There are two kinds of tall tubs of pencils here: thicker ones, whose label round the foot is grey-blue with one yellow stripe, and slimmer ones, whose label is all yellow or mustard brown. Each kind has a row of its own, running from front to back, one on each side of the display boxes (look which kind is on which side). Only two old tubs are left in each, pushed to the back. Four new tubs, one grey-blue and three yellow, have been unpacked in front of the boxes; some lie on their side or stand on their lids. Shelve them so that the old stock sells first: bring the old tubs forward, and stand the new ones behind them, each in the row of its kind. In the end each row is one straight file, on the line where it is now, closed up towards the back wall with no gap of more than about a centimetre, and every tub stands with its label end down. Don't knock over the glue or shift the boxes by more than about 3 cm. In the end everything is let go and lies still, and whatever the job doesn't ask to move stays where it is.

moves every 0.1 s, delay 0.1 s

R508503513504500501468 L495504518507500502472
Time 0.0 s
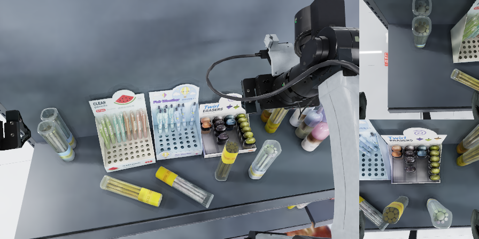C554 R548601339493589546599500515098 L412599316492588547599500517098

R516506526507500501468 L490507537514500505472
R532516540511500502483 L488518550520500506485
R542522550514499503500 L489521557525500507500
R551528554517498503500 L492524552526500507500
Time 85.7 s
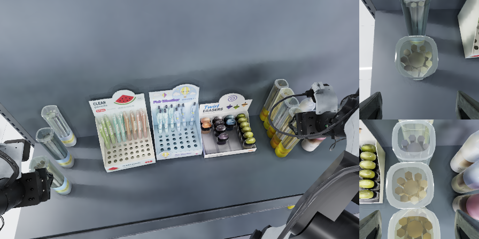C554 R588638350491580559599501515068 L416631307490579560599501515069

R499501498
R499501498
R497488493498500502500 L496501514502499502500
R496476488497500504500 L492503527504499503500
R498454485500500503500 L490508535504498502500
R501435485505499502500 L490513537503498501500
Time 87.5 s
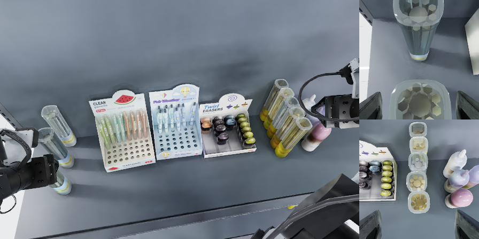C554 R589611342488574566599503514068 L413637318489580559599502516069

R499494499
R499497499
R500498499
hold
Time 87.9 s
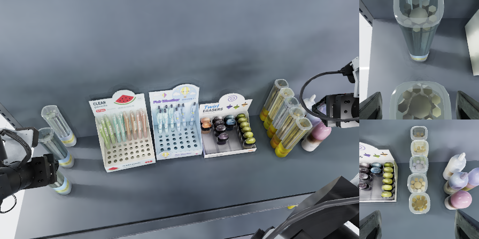C554 R589609342488573567599502515068 L413637319489580559599502516069

hold
hold
L500499500500500500460
L500499500500500500460
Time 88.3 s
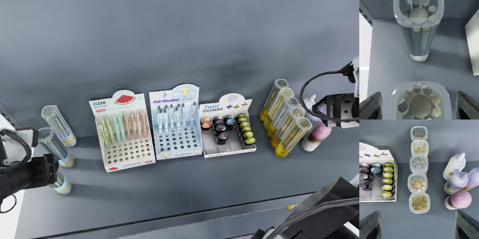C554 R589609342488573567599502515068 L413637319489580559599502516060

L500499500500500500460
L500499500500500500460
L500499500500500500460
L500499500500500500460
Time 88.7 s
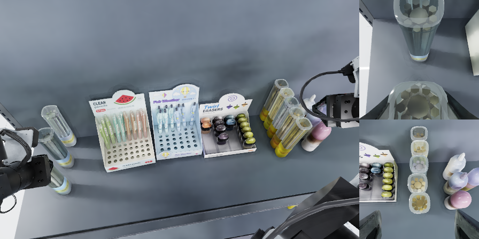C554 R589609342488573567599502515068 L413637319489580559599502516041

L501486500
L501473499
L498473513502500501490
L495481526505500502490
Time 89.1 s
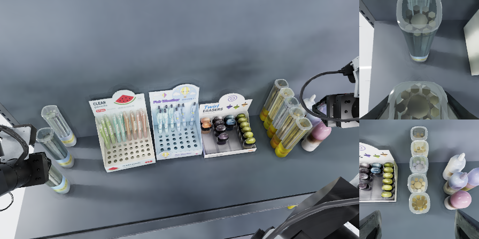C554 R589609342488573567599502515068 L413633319488579560599502516041

L496498530
L495504530
L495498531503499501490
L494492532505499501490
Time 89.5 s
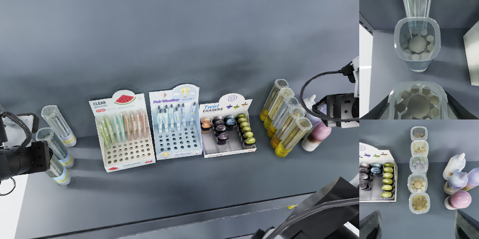C554 R589609342488573567599502515068 L412634326489581558599502515041

L494491531506499501490
L495492528505499501490
L496494525504499501490
L497493523505499501490
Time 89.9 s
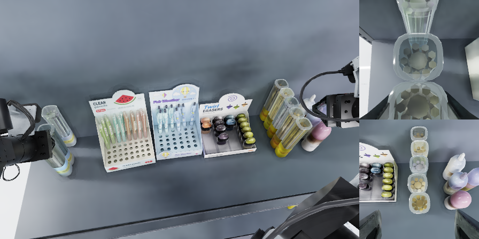C554 R589609342488573567599502515068 L411635334489581557599502516041

L496492520505499501490
L497492517505499501490
L497495514505500501490
L498498511504500501490
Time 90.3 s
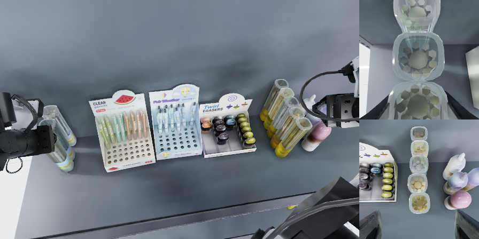C554 R589609342488573567599502515068 L411636337490581557599501516041

L498501508503500501490
L499505506
L499504505
L500503504
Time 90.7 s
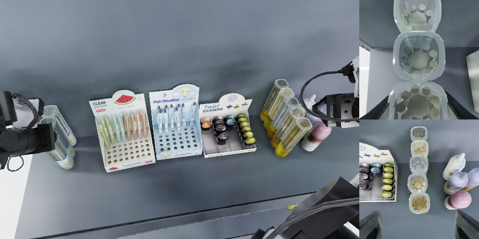C554 R589609342488573567599502515068 L410636339489581558599501516041

L500503503
L500503503
L500503503
L500503503
L500502503
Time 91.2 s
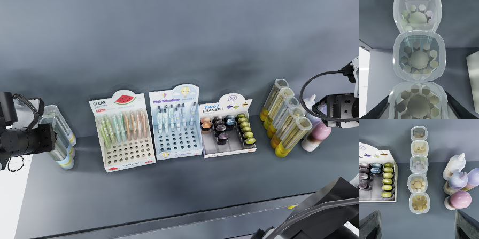C554 R589609342488573567599502515068 L410636339489580558599501516041

L500500503
L500499503
L500498503
L499498503
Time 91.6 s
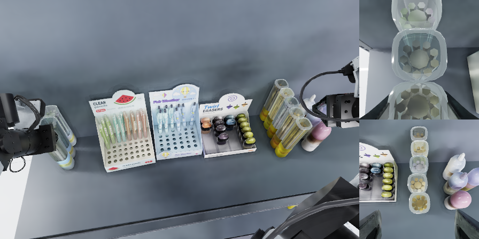C554 R589609342488573567599502515068 L410637339489580559599502516041

L499498503
L499498502
L499498502
L499498502
L499498502
L499498502
L499498502
L499498502
L499498502
L499498502
L499498502
L499498502
L499498502
L499498502
L499498502500500500527
L500498502500500500527
L500498502500500500524
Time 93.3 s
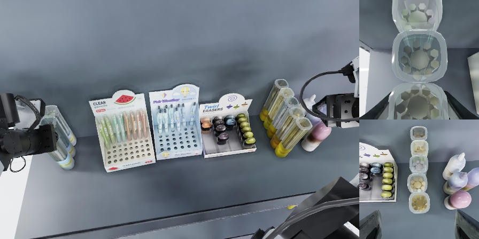C554 R589609342488573567599502515068 L410636340488579560599502517055

L502504493496500499500
L503508488493500498500
L503509488493500498500
L505497482491500498500
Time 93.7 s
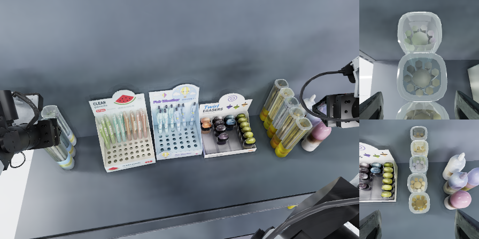C554 R589609342488573567599502515068 L409634343487576564599503517067

L507485478490500497500
L507464477494500498500
L507450476498501499500
L508448471503501500500
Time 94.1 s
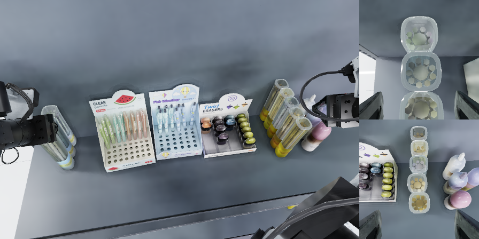C554 R589609342488573567599502515068 L410627341488578561599502517067

L509451468506502500500
L509465471504502500500
L506475477
L505489486
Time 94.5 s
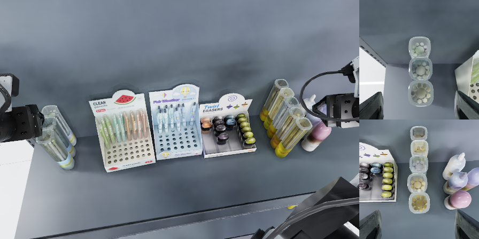C554 R589609342488573567599502515068 L411609335486571569599503517067

L504500489497502499500
L504508490496502498500
L504509491496502498500
L504508491496502499500
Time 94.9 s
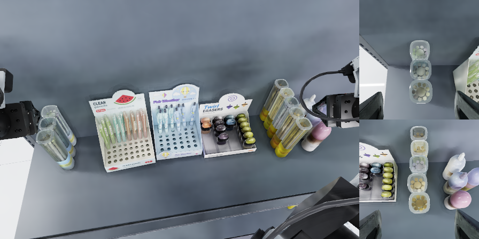C554 R589609342488573567599502515068 L411606334486570570599502517067

L504508491496502499500
L503507493497502499500
L502505494
L501504496
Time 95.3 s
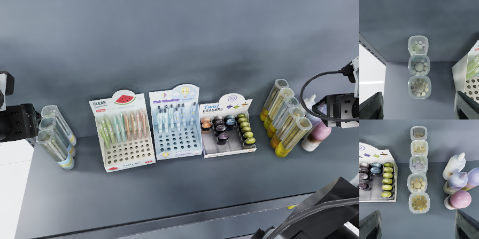C554 R589609342488573567599502515068 L412607332488572568599502516067

L501503498
hold
hold
hold
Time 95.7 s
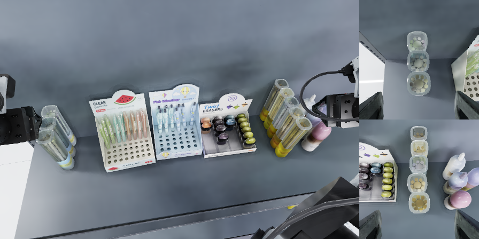C554 R589609342488573567599502515068 L412608332489573567599502515067

hold
hold
hold
hold
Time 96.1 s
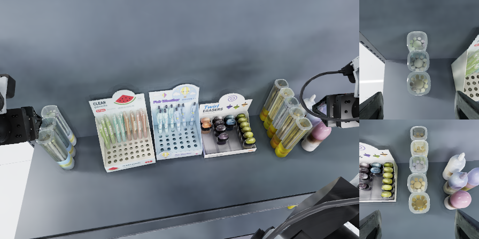C554 R589609342488573567599502515068 L412608331489573567599502515067

hold
hold
hold
hold
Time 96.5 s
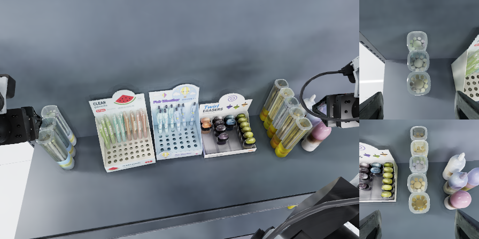C554 R589609342488573567599502515068 L412608331489573567599502515067

hold
hold
hold
hold
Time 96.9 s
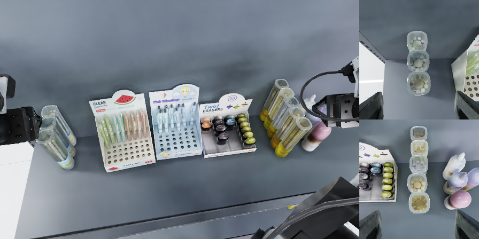C554 R589609342488573567599502515068 L412608331489573567599502515067

done
